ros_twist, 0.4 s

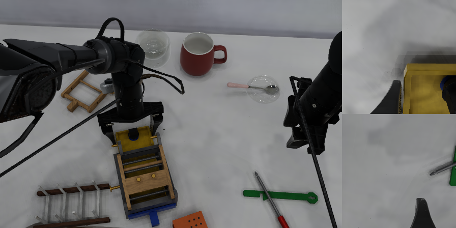R 318 -233 155, 0 10 -99, -100 3 0, 40. L 371 91 23, -22 -2 -97, 33 -94 -6, 84. Camera 8 -16 694, 54 3 -84, 5 -100 0

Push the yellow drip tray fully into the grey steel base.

right_twist: {linear: {x: 0.000, y: 0.000, z: 0.000}, angular: {x: 0.00, y: 0.00, z: 0.00}}
right_gripper: {position: 0.040}
left_twist: {linear: {x: 0.002, y: -0.019, z: 0.002}, angular: {x: 0.02, y: 0.00, z: 0.52}}
left_gripper: {position: 0.043}
